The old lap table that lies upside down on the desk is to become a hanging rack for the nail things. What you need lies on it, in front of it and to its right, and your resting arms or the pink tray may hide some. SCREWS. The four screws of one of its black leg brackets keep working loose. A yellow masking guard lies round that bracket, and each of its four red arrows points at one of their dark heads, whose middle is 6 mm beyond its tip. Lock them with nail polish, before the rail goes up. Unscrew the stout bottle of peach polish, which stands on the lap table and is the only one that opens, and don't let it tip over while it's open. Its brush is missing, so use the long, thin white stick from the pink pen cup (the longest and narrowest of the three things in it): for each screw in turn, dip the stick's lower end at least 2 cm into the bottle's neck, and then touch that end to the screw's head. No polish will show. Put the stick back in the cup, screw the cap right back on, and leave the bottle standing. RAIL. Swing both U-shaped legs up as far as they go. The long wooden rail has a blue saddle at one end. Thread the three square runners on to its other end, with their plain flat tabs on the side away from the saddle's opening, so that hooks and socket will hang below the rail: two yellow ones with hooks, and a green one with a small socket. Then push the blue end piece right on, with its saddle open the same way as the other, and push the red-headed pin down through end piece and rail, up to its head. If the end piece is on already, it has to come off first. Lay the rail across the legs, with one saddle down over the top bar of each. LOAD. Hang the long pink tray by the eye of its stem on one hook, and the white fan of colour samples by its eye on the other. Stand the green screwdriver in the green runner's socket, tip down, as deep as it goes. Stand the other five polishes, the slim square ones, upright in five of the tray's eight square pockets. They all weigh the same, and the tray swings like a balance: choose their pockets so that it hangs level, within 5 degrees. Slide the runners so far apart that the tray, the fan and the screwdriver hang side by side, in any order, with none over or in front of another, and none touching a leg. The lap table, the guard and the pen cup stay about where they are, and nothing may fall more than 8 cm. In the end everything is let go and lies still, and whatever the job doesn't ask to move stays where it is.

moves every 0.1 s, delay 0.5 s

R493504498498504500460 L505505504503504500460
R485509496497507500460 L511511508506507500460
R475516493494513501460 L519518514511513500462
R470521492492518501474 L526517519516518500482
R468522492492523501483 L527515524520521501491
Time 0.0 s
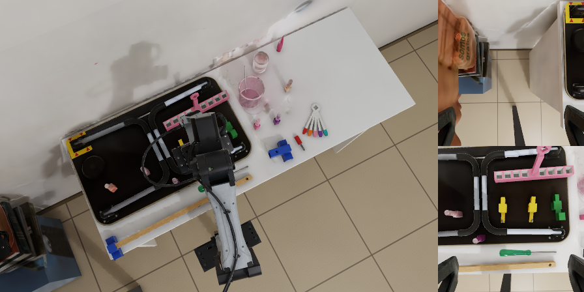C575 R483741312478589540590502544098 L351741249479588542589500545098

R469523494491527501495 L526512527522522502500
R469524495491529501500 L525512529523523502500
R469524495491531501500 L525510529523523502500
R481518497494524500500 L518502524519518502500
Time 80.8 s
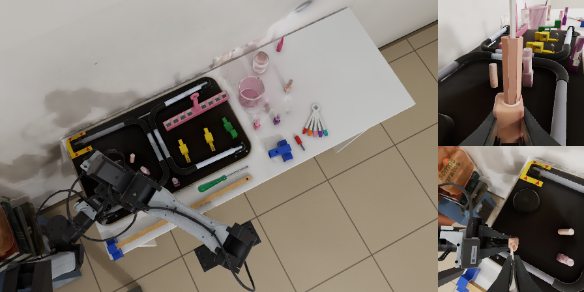C575 R418750291441578523554516583002 L413794290560518578578508438019

R471523532499503499499
R468517535501503502499
R466513537502504504499
R465512538503504505499
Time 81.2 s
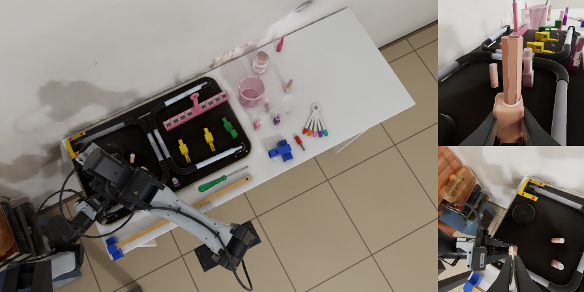C575 R416743295440576526555516582002 L413794290560518578578508438019

R473509530502504504499
R473510531502504504499
R472510533502504504499
R468513538502505504499
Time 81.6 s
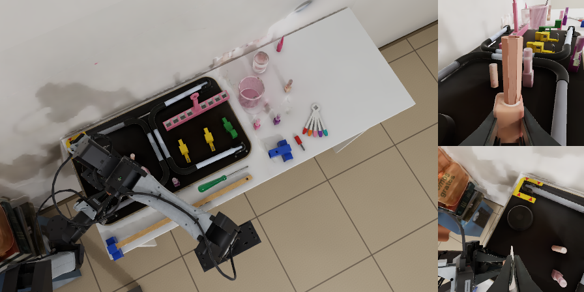C575 R408751303442578526558516580002 L413794290560518578578508438019

R467518540502505504499
R467520540502505503499
R472517536502505503499
R471515537502505503499
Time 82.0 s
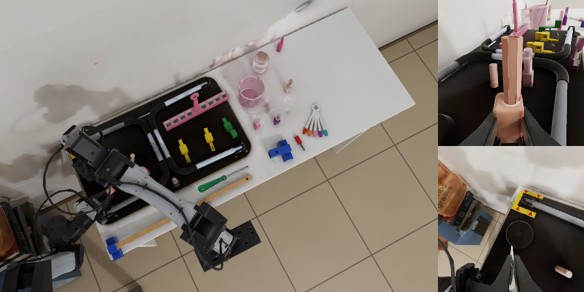C575 R399755310440575528558517579002 L413794290560518578578508438019

R472516537502505503499
R479513531502504502499
R481516529501503501499
R483516528
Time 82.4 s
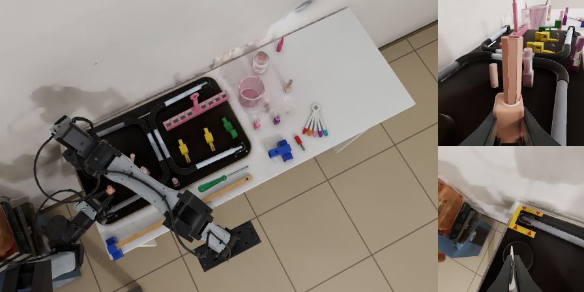C575 R389761319439573531561517578002 L413794290560518578578508438019

R485512525
R490516522
R493519518498502498499
R496522515498502498499
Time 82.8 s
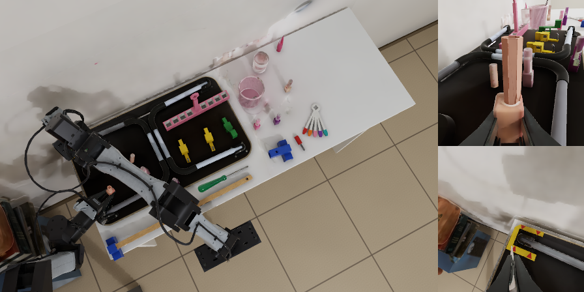C575 R380764327438571534562518576002 L413794290560518578578508438019

R500526511498501497499
R502527509498501497499
R502527510498501498499
R502525510
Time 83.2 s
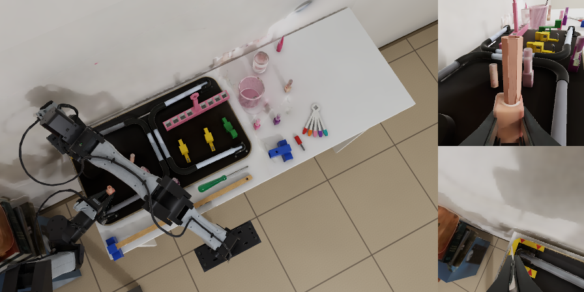C575 R375765332437569536562518576002 L413794290560518578578508438019

R502523510
R502521510
R501516509
R501511509
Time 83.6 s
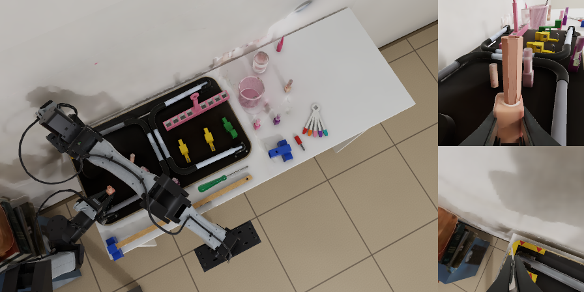C575 R375769332438570535563518576002 L413794290560518578578508438019

R501508509
R502509509
R503509508
R503509508
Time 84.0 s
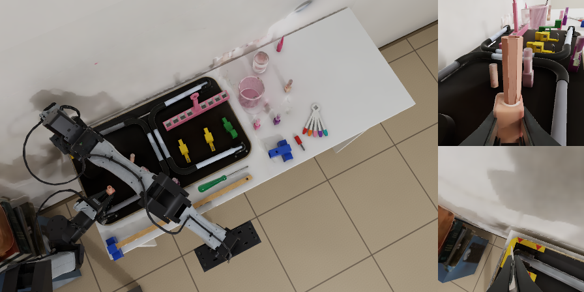C575 R375773332438571535563518576002 L413794290560518578578508438019

R503510507
R501509505
R500509502
R499508499
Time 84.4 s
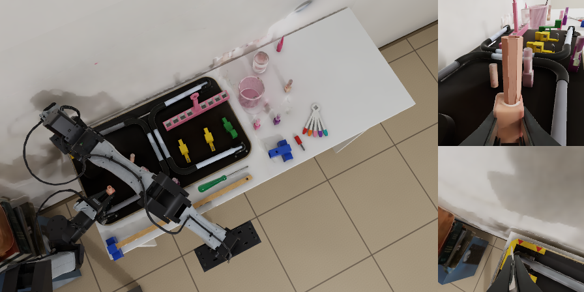C575 R375773333438570535563518576002 L413794290560518578578508438019

R499505499
R499501498
hold
hold
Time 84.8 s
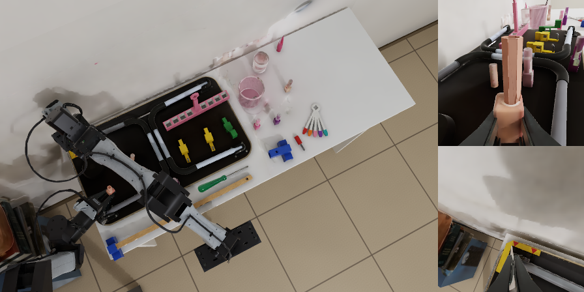C575 R376774335439570536564518575002 L413794290560518578578508438019

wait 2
R499504498
R499509498
R499512497
R498510498
R497503499
R497498501
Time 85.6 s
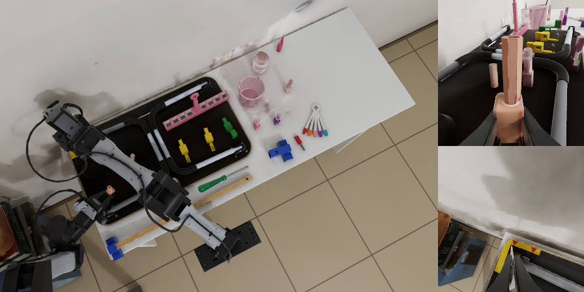C575 R376775335439571536564518575002 L413794290560518578578508438019

R497497501
R498499500
R499500500
R499501499
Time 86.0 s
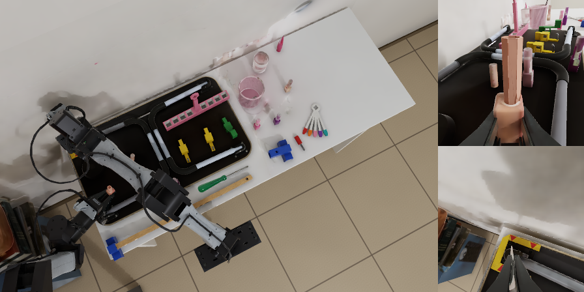C575 R377781334440572535564518574002 L413794290560518578578508438019

R499500500
R499500500
R499501500
R499503499
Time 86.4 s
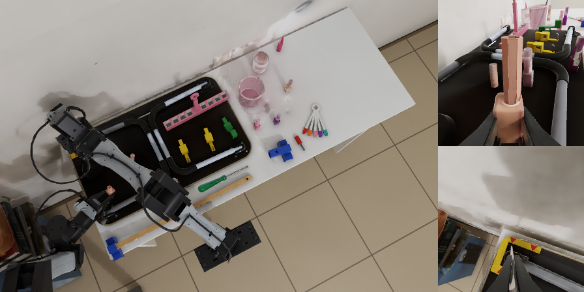C575 R376781335439571535564518575002 L413794290560518578578508438019

R499504499
R499504500
R499503500
R499503500
R499504499
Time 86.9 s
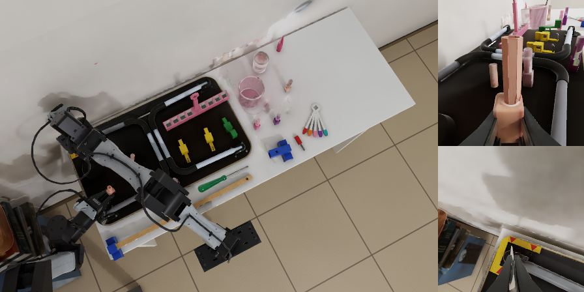C575 R376782335439571536564518575002 L413794290560518578578508438019

R499504499
R499503500
R499504500
R499503500
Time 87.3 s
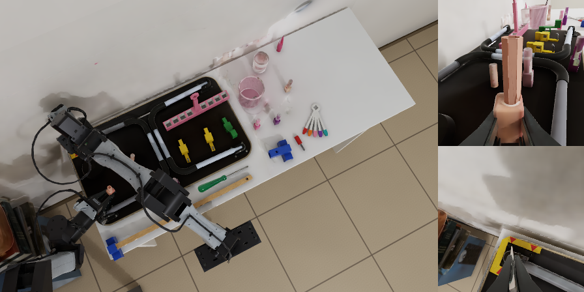C575 R376782335439571536564518575002 L413794290560518578578508438019

R499503499
R499503499
R499503499
R500504499
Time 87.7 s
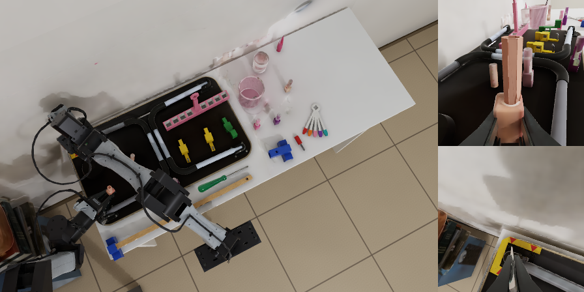C575 R376782335439570536564518575002 L413794290560518578578508438019

R499503499
R500496499
R500489499
R500482499
R500475499
R500477499
R501483498
R503492497
R503494497
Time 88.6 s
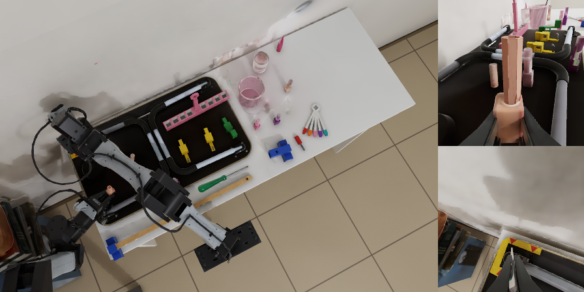C575 R376781335439570536564518575002 L413794290560518578578508438019

R502493498
R501492498
R500492499
R500494499
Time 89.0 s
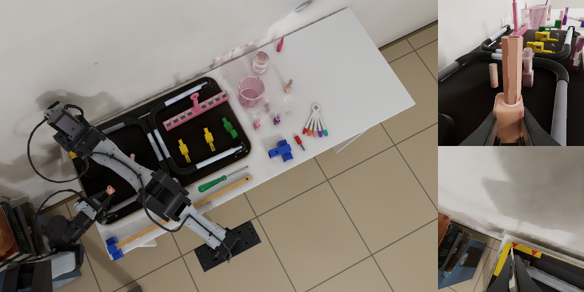C575 R376777335438570536564518575002 L413794290560518578578508438019

R500498499
hold
hold
hold
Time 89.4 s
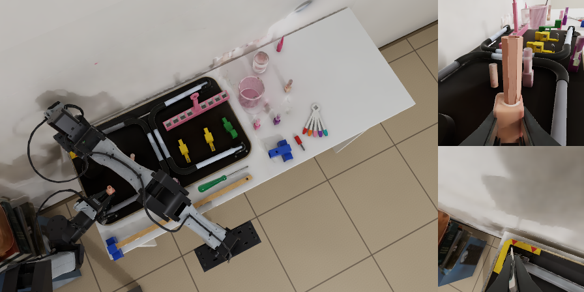C575 R376776335439570536564518575002 L413794290560518578578508438019

hold
R499501498501500501499
R498503497502500502499
R498503497
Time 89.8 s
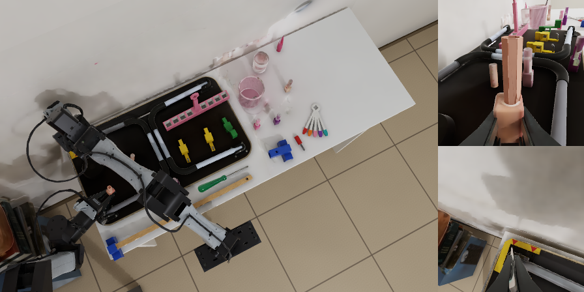C575 R376776335439571536564518575002 L413794290560518578578508438019

R499499498
R498490500502500504499
R499490501502501503499
R500490501502501503499
R501488501502501503499
R501488500
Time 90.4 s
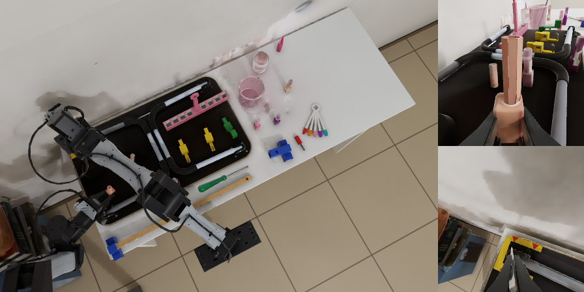C575 R376779334439571535564517575002 L413794290560518578578508438019

R500489500
R500492500
hold
R500502499
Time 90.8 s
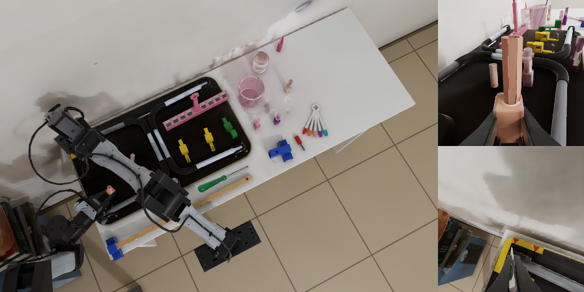C575 R376779334439571535564518575002 L413794290560518578578508438019

R500503500
R500503499
R500503500
R500503500
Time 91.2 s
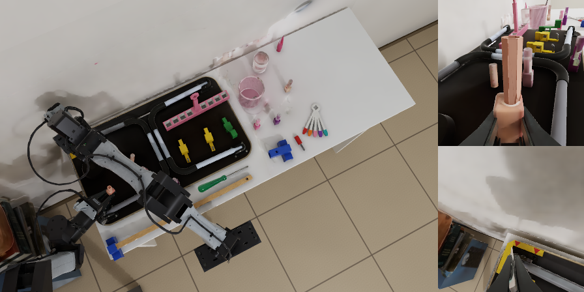C575 R376776334437568537564518575002 L413794290560518578578508438019

R500503499
R500502500
R500502500
R501503500
R501506500
R501509501
R501511501
R500511502
R499507503
R499505503
R499505503
R499507503
R500508502
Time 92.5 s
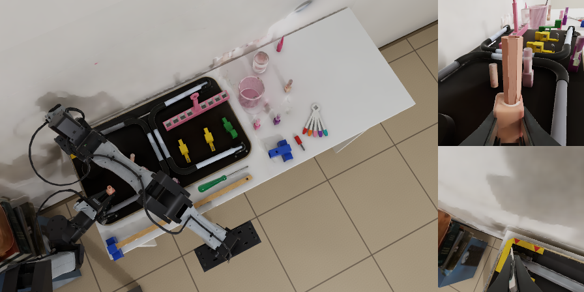C575 R376779333438570536564518575002 L413794290560518578578508438019

R500508502
R500509502
R500508502
R499506503
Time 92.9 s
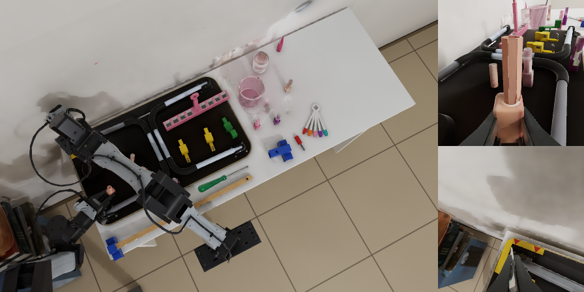C575 R376780334437569536564518575002 L413794290560518578578508438019

R499506503
R500505503
R500506502
R500506502
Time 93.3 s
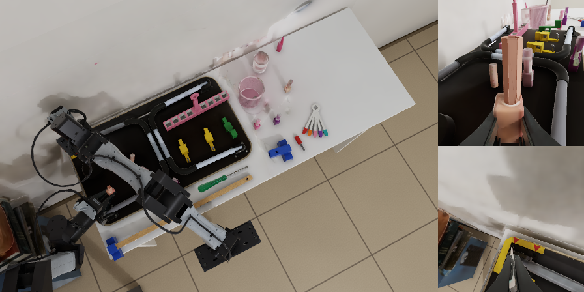C575 R376781333438569536564518575002 L413794290560518578578508438019

R500505502
R500505502
R500505502
R501505502
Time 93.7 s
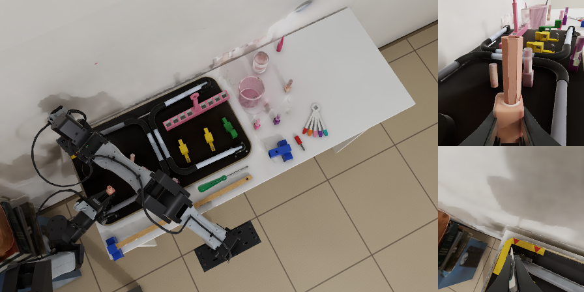C575 R376781334437569536564518575002 L413794290560518578578508438019

R501505502
R501505501
R500504501
R500504501
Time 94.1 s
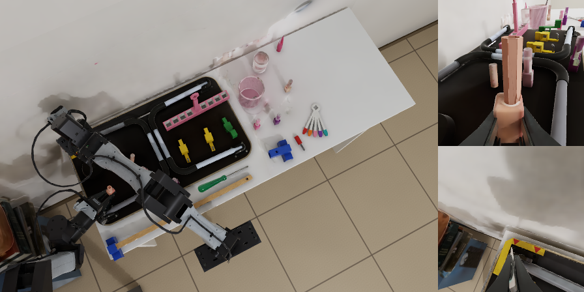C575 R376781334437568537563518575002 L413794290560518578578508438019

R500504501
R500504500
R500504500
R500504500
R500504500
R501503499
R501503500
R501503500
R500503499
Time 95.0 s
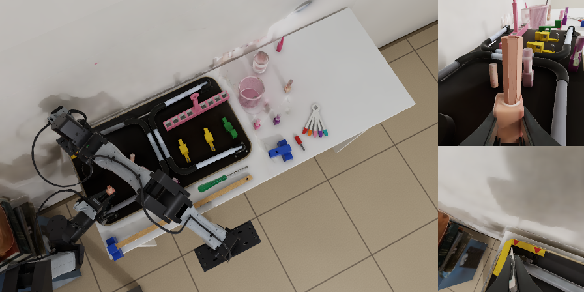C575 R375782334437568537563518575002 L413794290560518578578508438019

R500503499
R501503500
R501503500
R501503499
R500496499
R501488500
R501481500
R501474499
R501475499
R501479499
R501486499
R501487499
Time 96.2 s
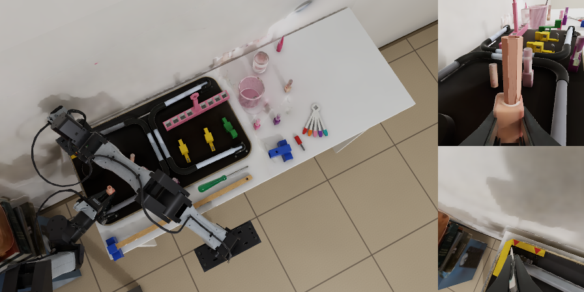C575 R375781334437569536564518575002 L413794290560518578578508438019

R500486500
R500485501
R499485501
R499485501
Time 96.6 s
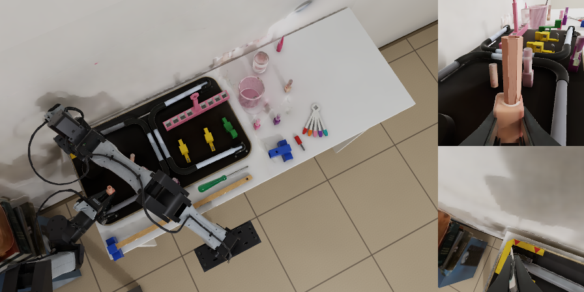C575 R376779334438570536564518575002 L413794290560518578578508438019

R499487500
R500490500
R500491500
R500491500
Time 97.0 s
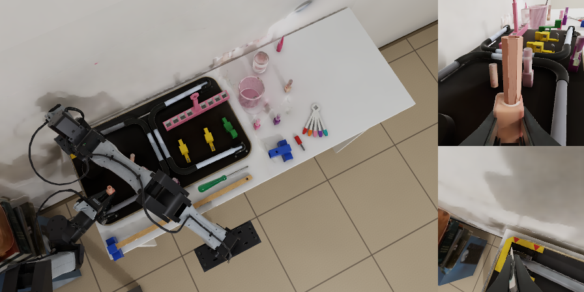C575 R376778334439570535564518575002 L413794290560518578578508438019

R500491500
R500491500
R500492500
R500493500
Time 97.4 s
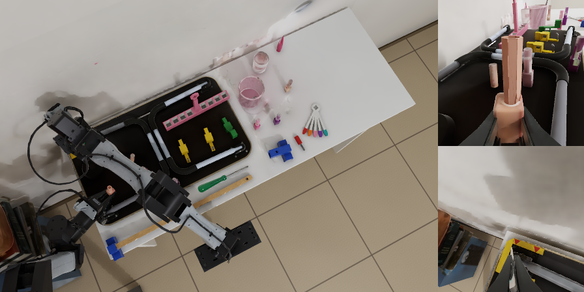C575 R375778334438570536564518575002 L413794290560518578578508438019

R500496500
hold
hold
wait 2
R500506501
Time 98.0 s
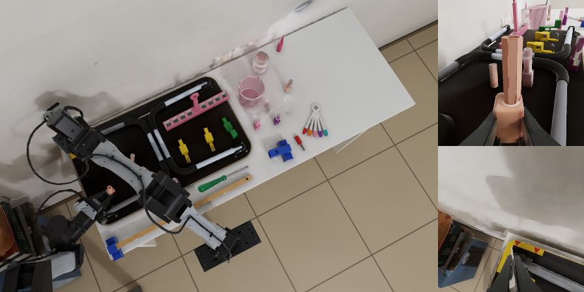C575 R376775334437569536564518575002 L413794290560518578578508438019

R500510501
R500514501
R500518501
R501517501
R501514501
R500512501
R501513501
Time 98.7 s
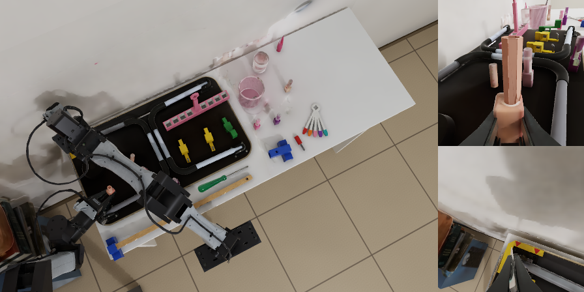C575 R375776334437569537564518575002 L413794290560518578578508438019

R501513501
R501514501
R501514501
R501514501
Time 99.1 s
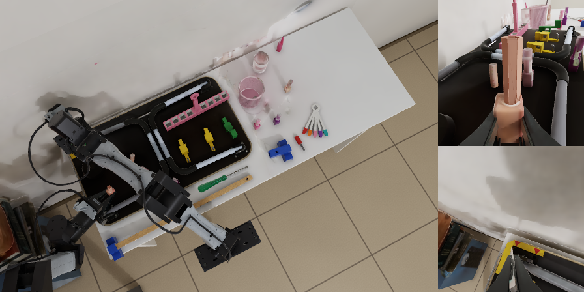C575 R375778334437568537564518575002 L413794290560518578578508438019

R502516501
R502515500
R502513501
R501511501
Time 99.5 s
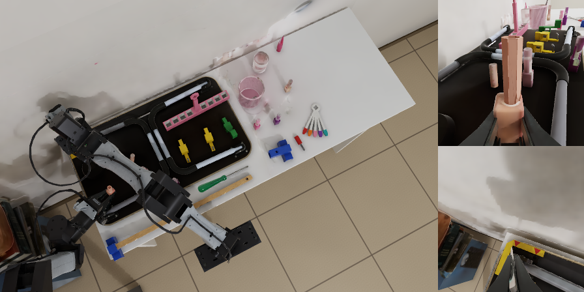C575 R375779334437568537563518575002 L413794290560518578578508438019

R501510501
R502510501
R502511501
R502510501
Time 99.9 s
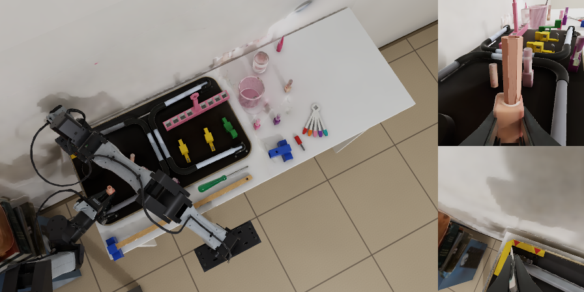C575 R375780334437568537563518575002 L413794290560518578578508438019

R501507501
R501505501
R501505501
R501505501
R501504501
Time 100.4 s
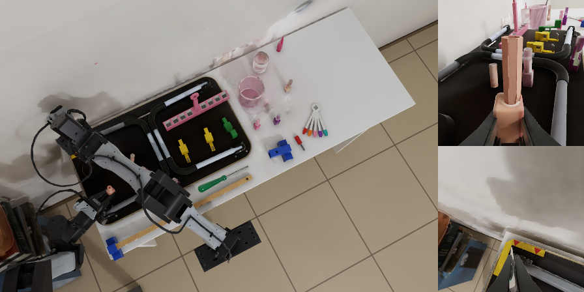C575 R375781334437568537564518575002 L413794290560518578578508438019

R501504501
R501504501
R501504501
R501504501
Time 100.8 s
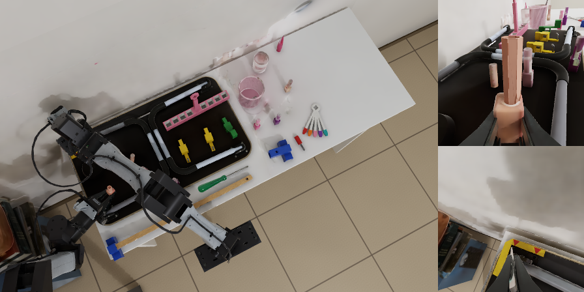C575 R375782334437568537563518575002 L413794290560518578578508438019

R501503500
R501504500
R500503500
R500503500
R500503500
R500496500
R500489500
R500482500
R499476499
R499481498
R500490497
R500497497
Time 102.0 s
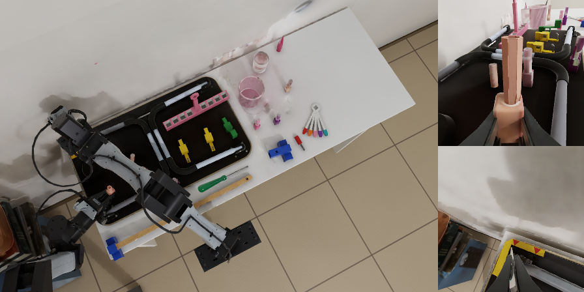C575 R376781334437569536563518575002 L413794290560518578578508438019

R500498497
R499496498
R498495499
R498495499
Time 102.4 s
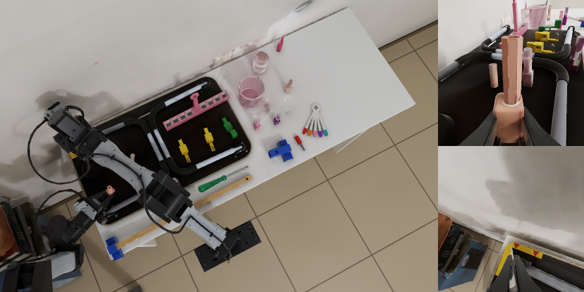C575 R376776335437568537563518575002 L413794290560518578578508438019

R498496499
R498499499
R499500499
R499500499
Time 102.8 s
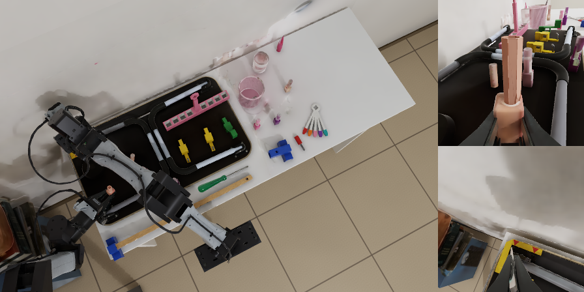C575 R376776334438569536564518575002 L413794290560518578578508438019

R499501499
R499501499
hold
R499505499
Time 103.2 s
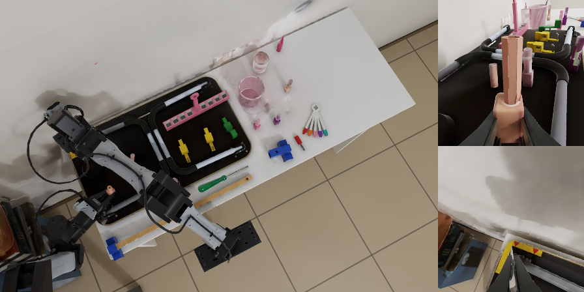C575 R376775334437569536564518575002 L413794290560518578578508438019

R500510500
R500514500
R500517500
R500513500
R499508501
R499506502
R499507501
R499508501
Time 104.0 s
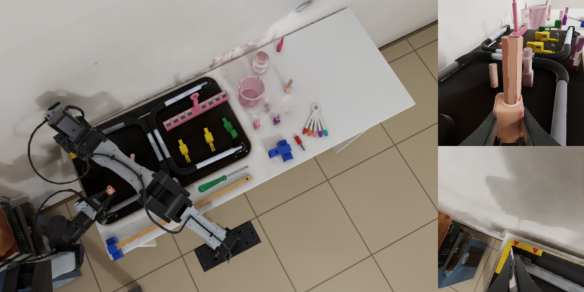C575 R376778334438570536564518575002 L413794290560518578578508438019

R499508500
R499508500
R500509500
R500510500
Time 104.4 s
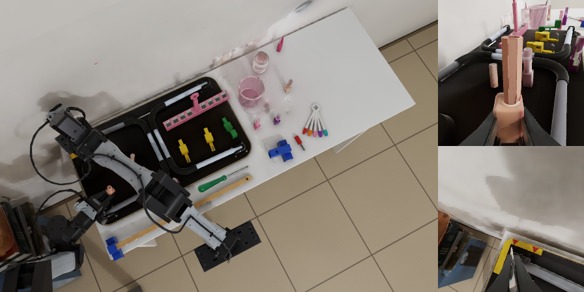C575 R376779334438569536564518575002 L413794290560518578578508438019

R500509500
R500508500
R500507501
R500506500
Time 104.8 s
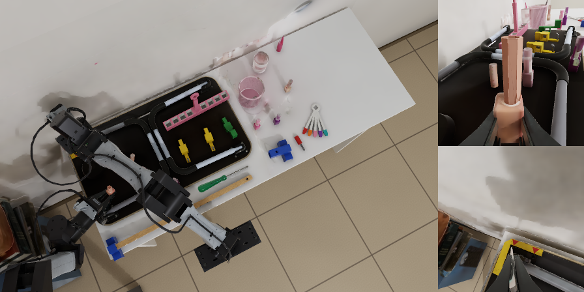C575 R376780334437569536564518575002 L413794290560518578578508438019

R500505500
R500505500
R500506500
R500504500
